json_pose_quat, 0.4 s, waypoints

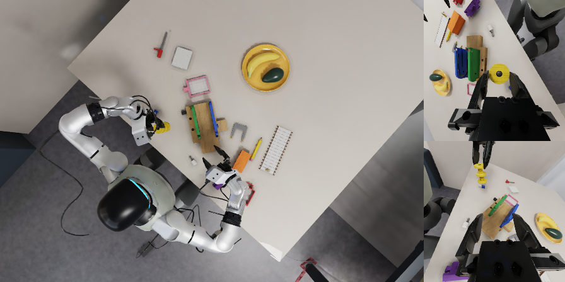R 260 -60 161, 8 93 -36, 94 5 35, 60. L 190 144 150, 7 -54 -84, -78 49 -39, 40. Camera 266 -65 1327, 3 3 -100, 71 -70 0
{"right": {"position": [0.260, -0.060, 0.161], "rotation": [0.296, -0.493, -0.662, -0.481], "gripper": 0.060}, "left": {"position": [0.190, 0.144, 0.150], "rotation": [0.091, 0.427, -0.858, 0.270], "gripper": 0.040}}

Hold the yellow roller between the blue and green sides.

{"right": {"position": [0.277, -0.012, 0.180], "rotation": [0.267, -0.400, -0.772, -0.415]}, "left": {"position": [0.230, 0.108, 0.162], "rotation": [0.002, 0.303, -0.889, 0.343], "gripper": 0.000}}
